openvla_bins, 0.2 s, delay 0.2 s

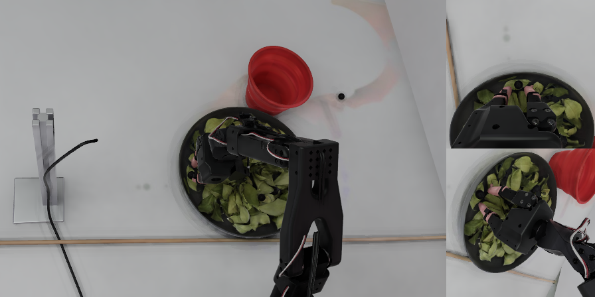R -41 32 792, -40 36 84, -6 -93 37, 19. Camera 753, 27 -40 -87

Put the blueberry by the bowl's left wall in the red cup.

128 128 128 128 128 128 44
